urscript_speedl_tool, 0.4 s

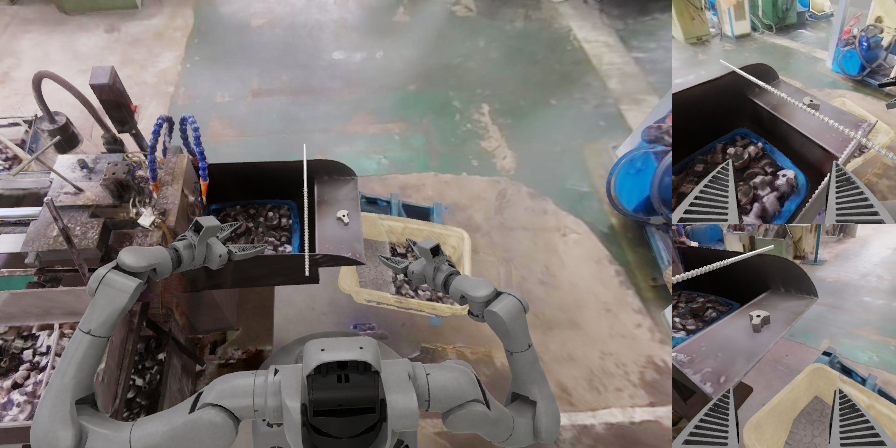R 195 1082 593, -46 56 69, 84 3 54, 95. L -220 981 575, 57 58 58, 72 -2 -69, 94. Camera 1850, 1 85 53, 100 -2 0

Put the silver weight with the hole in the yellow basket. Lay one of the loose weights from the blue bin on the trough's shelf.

speedl(in_tool([0.114, -0.041, 0.064, -0.01, -0.39, -0.01]), a=5) # right
rq_move(77) # right
speedl(in_tool([0.025, -0.074, 0.100, -0.28, -0.35, 0.20]), a=5) # left
rq_move(66) # left
